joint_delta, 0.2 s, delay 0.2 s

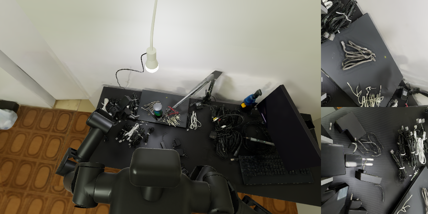R joints 28 -50 35 -149 -32 55 -23, 158 -82 98, 41 41 -81, 71 -71 0, 53. L joints -8 36 -15 -119 15 60 -30, 463 173 156, 50 -50 -71, -71 -71 0, 107. Camera 4 -14 1261, 41 2 -91, 9 -100 2

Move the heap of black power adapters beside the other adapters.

R494505515525517482509459 L500500500500500500500499
